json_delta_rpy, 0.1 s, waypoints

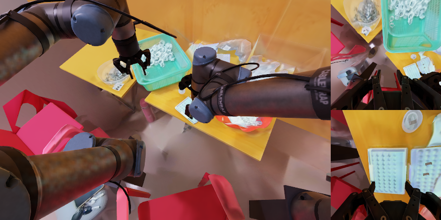R 321 44 8, -12 1 -99, 82 -56 -11, 87. L 337 299 220, -1 0 -100, 51 -86 -1, 51. Camera -60 26 657, 48 23 -85, 25 -96 -12

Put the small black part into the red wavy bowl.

{"right": {"position": {"x": -12.8, "y": -19.6, "z": -0.9}, "rotation": {"roll": -1.9, "pitch": 1.5, "yaw": 0.0}}, "left": {"position": {"x": -0.1, "y": -0.1, "z": 0.0}, "rotation": {"roll": 0.0, "pitch": -0.1, "yaw": -0.3}, "grip": 0.57}}
